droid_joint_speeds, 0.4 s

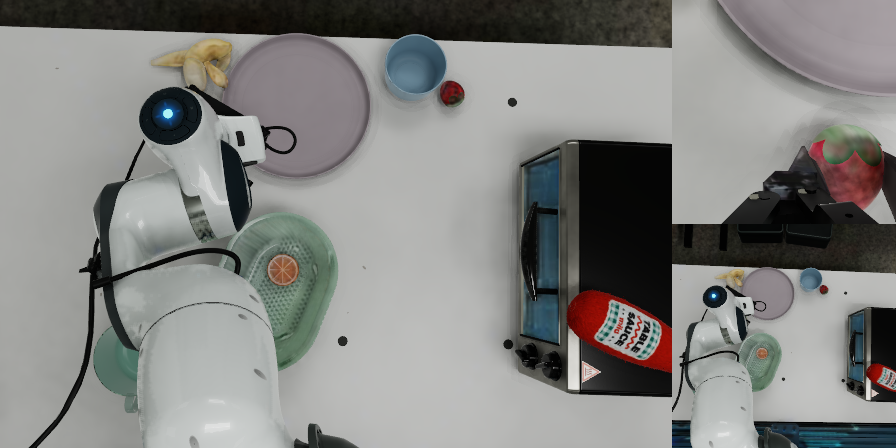R joints 20 41 0 -101 3 141 50, 621 219 20, 0 0 -100, -56 -83 0, 40. Camera 450 51 1013, 9 -3 -100, 2 -100 3

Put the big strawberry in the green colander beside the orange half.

[0.00, -0.45, -0.01, -0.10, -0.01, -0.35, 0.01, 1.00]
